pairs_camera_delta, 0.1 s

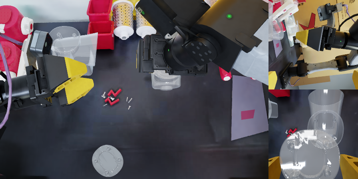R 63 -57 577, -16 5 99, 99 3 16, 70. L -92 -23 525, 97 -25 7, 2 -22 -98, 92. Camera 726, 0 -37 -93

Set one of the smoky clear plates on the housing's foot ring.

R: position x=+17 y=+9 z=+13 rotation rx=-3.6 ry=+10.0 rz=-1.1 grip=-12 | L: position x=-4 y=+4 z=+19 rotation rx=-5.2 ry=-1.1 rz=-1.3 grip=+1
